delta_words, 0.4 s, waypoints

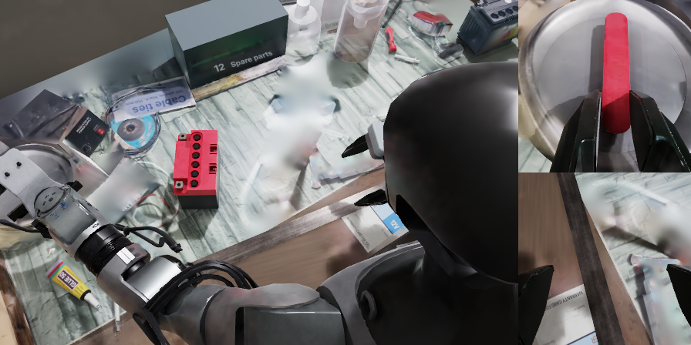R 152 608 307, -75 65 -11, -13 1 99, 81. L -367 639 295, -63 62 47, 60 1 80, 19. Camera 701, 0 89 46, 100 0 0

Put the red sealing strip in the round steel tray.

R right 0 tipaway 0 open 1 L right 2 down 11 tipright 1 open 13
